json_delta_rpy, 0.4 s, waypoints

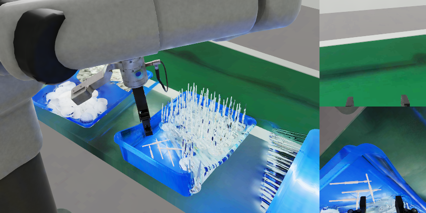R 299 -147 66, 13 -10 -99, 69 73 2, 43. L 561 223 105, 94 -14 -32, -15 -99 -1, 70. Camera -206 -564 634, 63 47 -62, 60 -80 1

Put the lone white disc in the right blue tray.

{"right": {"position": {"x": 2.9, "y": 53.3, "z": 9.7}, "rotation": {"roll": 1.1, "pitch": 1.7, "yaw": 7.3}, "grip": 0.73}}
